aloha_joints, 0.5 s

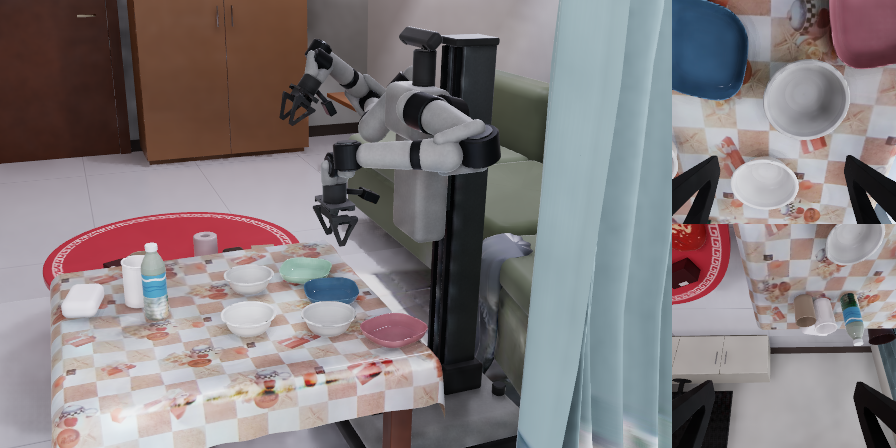R joints 50 84 116 -134 26 -67 -92, 282 -250 428, 58 2 -81, 0 100 3, 89. L joints -15 85 -15 -143 -21 -46 -82, 301 187 232, -2 -1 -100, -4 100 -1, 80. Camera 881 1759 873, -33 -88 -34, -94 35 0
[-0.261, 1.477, -0.254, -2.495, -0.359, -0.805, -1.432, 0.89, 0.881, 1.457, 2.029, -2.343, 0.450, -1.161, -1.612, 0.99]

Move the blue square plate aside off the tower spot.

[-0.265, 1.572, -0.354, -2.546, -0.470, -0.708, -1.250, 0.79, 0.881, 1.457, 2.029, -2.343, 0.450, -1.161, -1.612, 0.99]
